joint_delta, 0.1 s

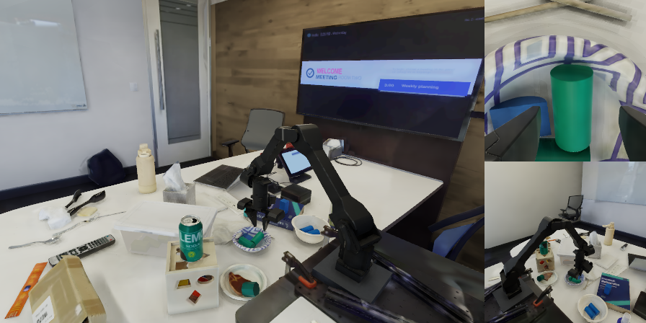R joints -12 139 85 -38 2 70, 391 -88 73, -5 -3 -100, -99 -14 5, 41. Camera -179 566 636, 68 -65 -33, -68 -73 4

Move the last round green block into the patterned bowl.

R499479503476499497501
